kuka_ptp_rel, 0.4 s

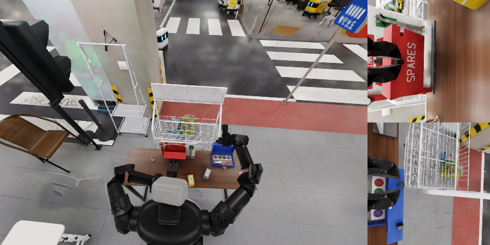R joints -76 -48 64 -64 -103 68 -29, 629 -366 240, 46 1 -89, 2 -100 0, 25. L joints -61 38 -104 -129 -99 10 -92, 435 34 206, 86 -2 -51, 1 100 -1, 10. Camera -45 -56 1357, 62 2 -79, 5 -100 1

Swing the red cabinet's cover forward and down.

R: GRIP(26.3)
L: PTP_REL {A1 17.02, A2 -4.02, A3 -4.52, A4 16.55, A5 -32.98, A6 9.16, A7 0.02}
L: GRIP(7.0)
